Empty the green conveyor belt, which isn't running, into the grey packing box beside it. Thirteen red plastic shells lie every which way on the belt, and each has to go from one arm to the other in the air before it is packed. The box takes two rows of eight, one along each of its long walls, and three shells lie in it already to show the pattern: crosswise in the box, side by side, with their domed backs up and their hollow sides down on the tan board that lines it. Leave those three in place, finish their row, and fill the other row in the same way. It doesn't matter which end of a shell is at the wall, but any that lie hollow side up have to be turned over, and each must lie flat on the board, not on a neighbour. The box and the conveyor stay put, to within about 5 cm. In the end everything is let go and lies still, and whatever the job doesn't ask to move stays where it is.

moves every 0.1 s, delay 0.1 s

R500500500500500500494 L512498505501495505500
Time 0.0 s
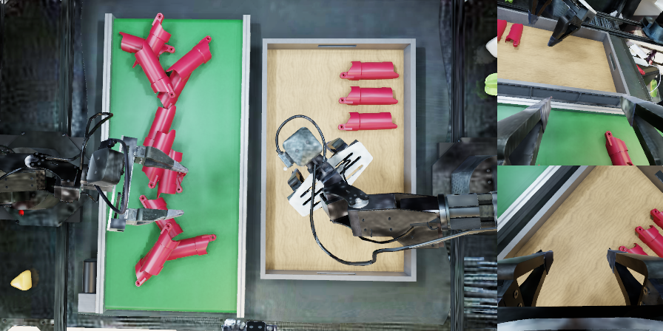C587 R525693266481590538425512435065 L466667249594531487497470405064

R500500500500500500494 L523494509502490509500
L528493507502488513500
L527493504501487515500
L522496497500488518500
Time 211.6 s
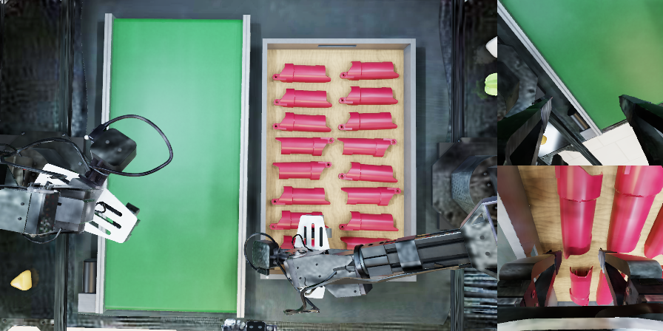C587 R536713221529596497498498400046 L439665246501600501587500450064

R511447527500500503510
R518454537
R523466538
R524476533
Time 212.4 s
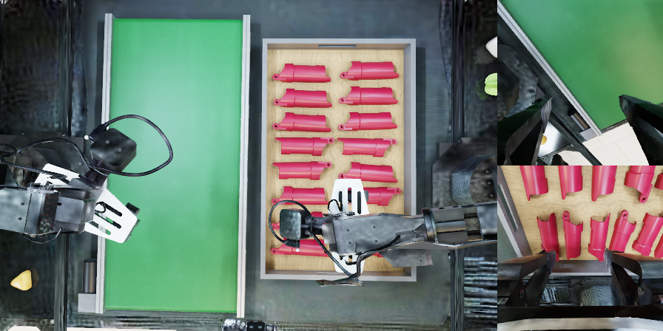C587 R547691238527596497499497400058 L439665246501600501587500450064

R510494512
R509495510
R508496509
R506496508
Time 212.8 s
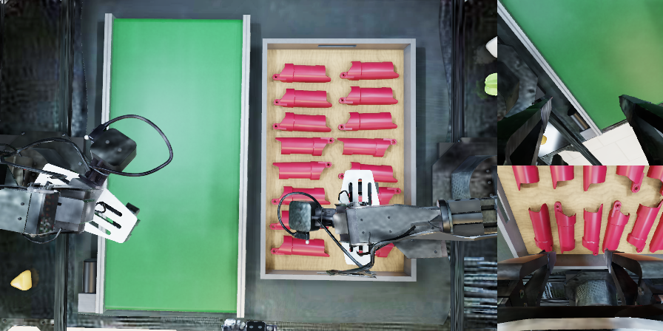C587 R551689242527596497499497400058 L439665246501600501587500450064

R506497507
R506497507
R505497507
R503498505
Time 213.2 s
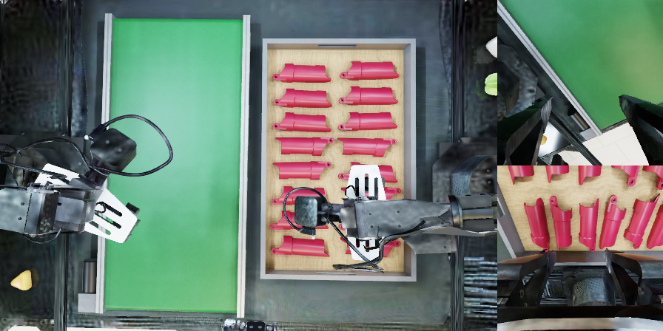C587 R553688243527596497499497400058 L439665246501600501587500450064

R502499504
hold
hold
R499500502
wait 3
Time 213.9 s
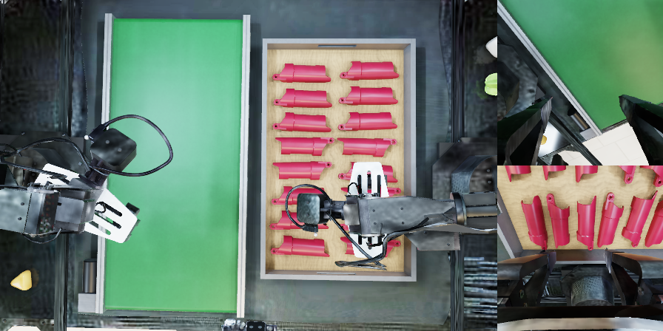C587 R553687244527596497499498400058 L439665246501600501587500450064

hold
hold
hold
hold
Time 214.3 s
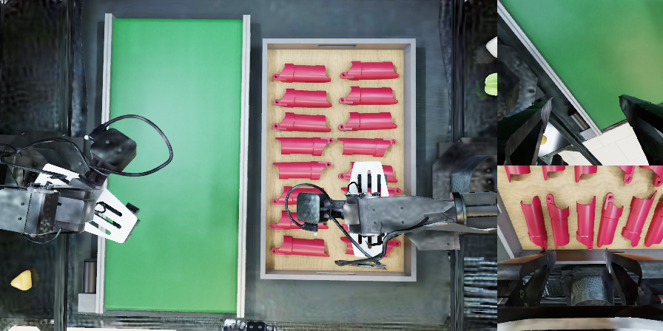C587 R553687245527596497498498400058 L439665246501600501587500450064

hold
hold
hold
hold
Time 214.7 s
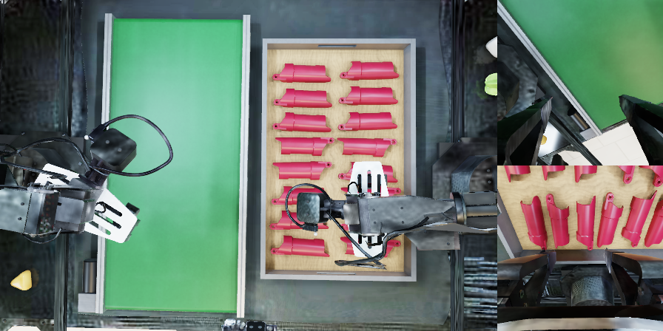C587 R553687245527596497498498400058 L439665246501600501587500450064

hold
hold
hold
hold
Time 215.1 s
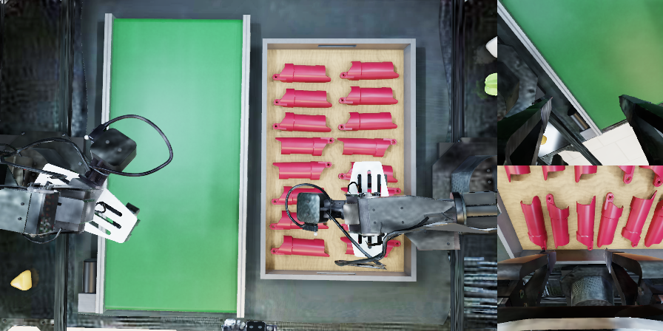C587 R553687245527596497498498400058 L439665246501600501587500450064

done
